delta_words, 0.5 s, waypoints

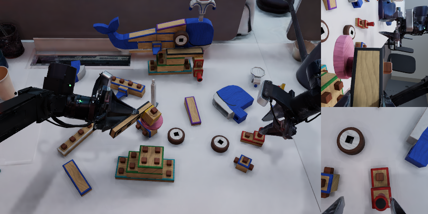R 294 608 448, -52 84 14, 38 8 92, 46. L -63 535 421, 95 30 7, 30 -95 -8, 31. Camera 707, 1 77 64, 100 -1 0

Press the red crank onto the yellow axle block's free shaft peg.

R right 21 down 33 away 7 tipaway 4 ccw 4 tipright 4 close 1 L left 8 down 5 near 2 tipaway 15 cw 5 close 13
